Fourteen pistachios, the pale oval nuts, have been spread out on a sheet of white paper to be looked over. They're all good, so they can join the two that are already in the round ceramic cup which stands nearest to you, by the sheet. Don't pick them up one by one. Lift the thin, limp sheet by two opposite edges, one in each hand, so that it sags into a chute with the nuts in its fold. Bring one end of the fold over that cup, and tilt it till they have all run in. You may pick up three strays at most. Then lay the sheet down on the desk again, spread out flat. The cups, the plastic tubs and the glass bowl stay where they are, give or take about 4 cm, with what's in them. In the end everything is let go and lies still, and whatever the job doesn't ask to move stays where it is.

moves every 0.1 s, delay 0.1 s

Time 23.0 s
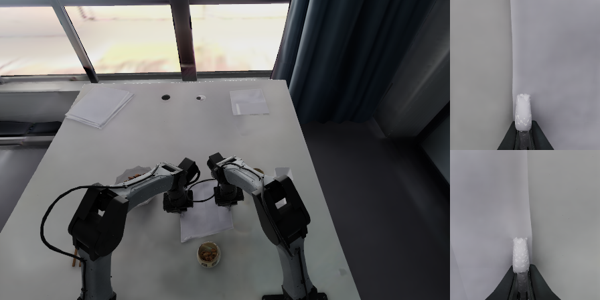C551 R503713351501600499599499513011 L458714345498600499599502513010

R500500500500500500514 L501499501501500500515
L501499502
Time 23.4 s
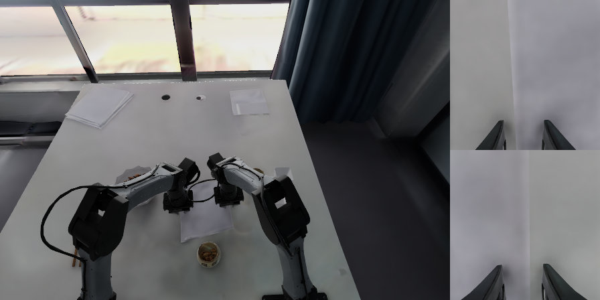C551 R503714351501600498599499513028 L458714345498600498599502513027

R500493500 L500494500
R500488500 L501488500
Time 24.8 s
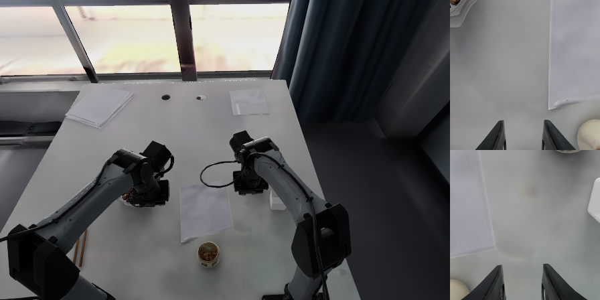C551 R519678345498600509600501507028 L444678335501600509599498511027

R520491492505498499500 L480494489504502503500
R517490493505498499500 L484494491505502503500
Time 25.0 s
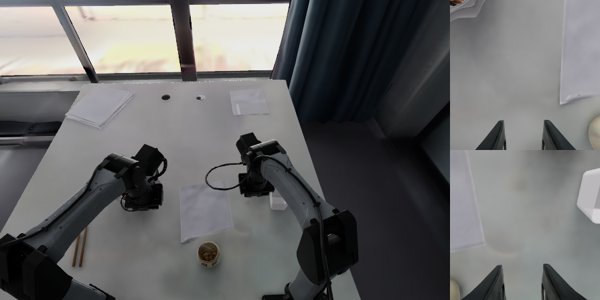C551 R523678343498600509600501507028 L441677332500600510599499511027

R515491494505499499500 L484495492505502502500
R515492495504499499500 L484495492505501502500
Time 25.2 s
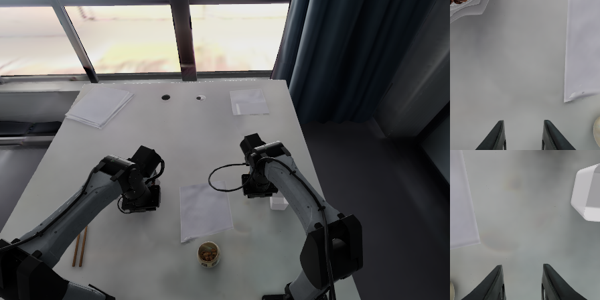C551 R525678343498599510600501508028 L439677331500599510600499510027

R514492495504499499500 L486495494505501502500
R513493495504499499500 L487496494504501502500
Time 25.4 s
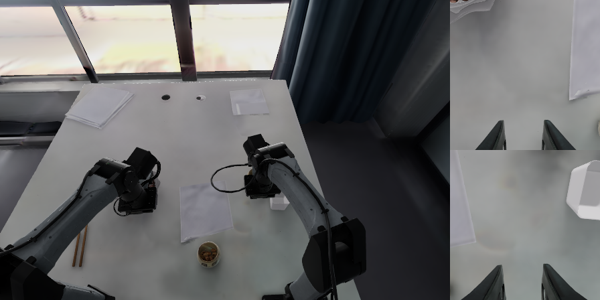C551 R527678342498599511600501507028 L437677330500599511600499509027

R512493495504499499500 L487497495504501502500
R512492495505499500500 L487496495504501502500
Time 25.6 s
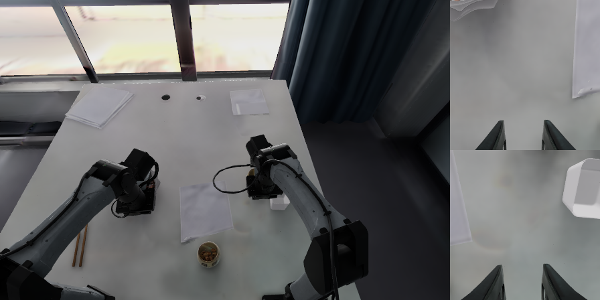C551 R528678342498599511600501508028 L436677329500599512600499509027

R510493496504499500500 L489496496505501502500
R507493496504499499500 L492496497504501502500
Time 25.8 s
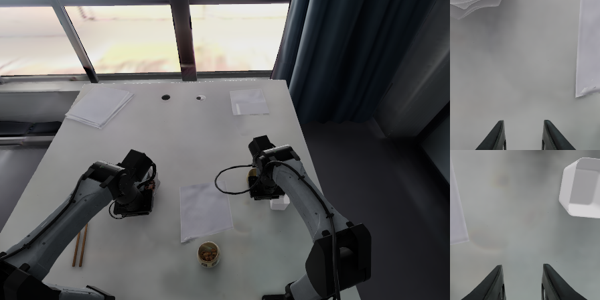C551 R530677341498599512600501507028 L435677328500599512600499509027

R504493497503499499500 L493497498504500502500
R504494498 L494497499503500502500
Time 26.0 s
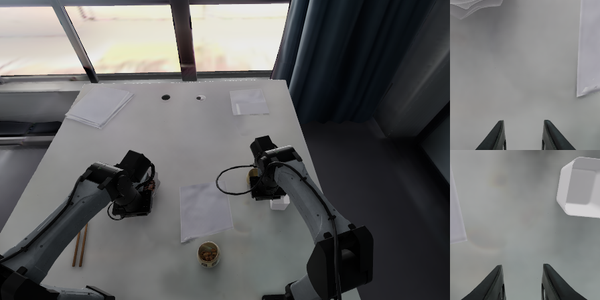C551 R530677341498599513600501508028 L435677328500599513600499508027

R504493498503500499500 L494497499503500502500
R504493498 L494497499503500502500
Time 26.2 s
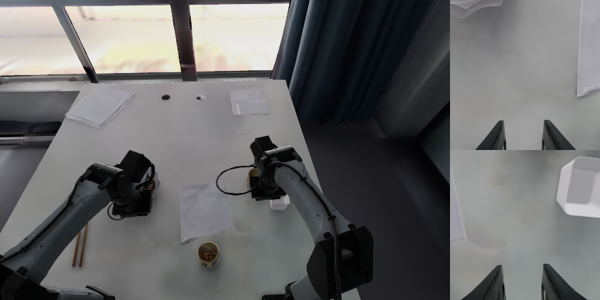C551 R530677341498599513600501508028 L434677328500599513600499508027

R503494498 L495497499503500501500
R502497499 L497498500
